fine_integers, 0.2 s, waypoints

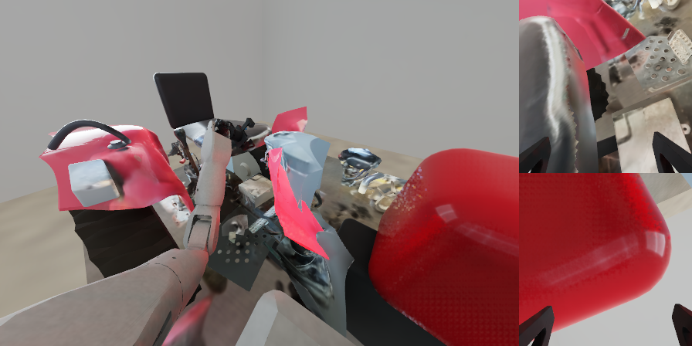R 392 -215 597, 81 0 -59, 27 89 37, 89. L 708 537 491, 84 -10 -53, -36 -84 -41, 79. Base. Head 33 35. Camera 111 79 799, 69 45 -57, 54 -84 -1
39203,-21473,59662,5254,21553,2711,8907,70784,53729,49068,-24691,8010,-14060,7884,0,0,0,5706,6126

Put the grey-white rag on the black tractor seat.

39203,-21478,59662,5255,21552,2712,8986,69449,52403,47187,-24629,8312,-13810,8035,-4,-2,3,5706,6122
